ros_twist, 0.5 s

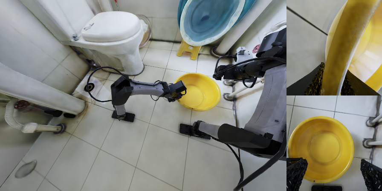R 270 -320 305, 46 1 -89, 3 -100 0, 94. L 216 -135 82, 27 -47 -84, 39 -75 54, 27. Camera -92 -2 709, 40 20 -89, 22 -97 -12

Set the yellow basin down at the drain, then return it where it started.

right_twist: {linear: {x: 0.000, y: 0.000, z: 0.000}, angular: {x: 0.00, y: 0.00, z: 0.00}}
right_gripper: {position: 0.094}
left_twist: {linear: {x: -0.034, y: 0.048, z: 0.041}, angular: {x: 0.08, y: 0.06, z: -0.03}}
left_gripper: {position: 0.094}
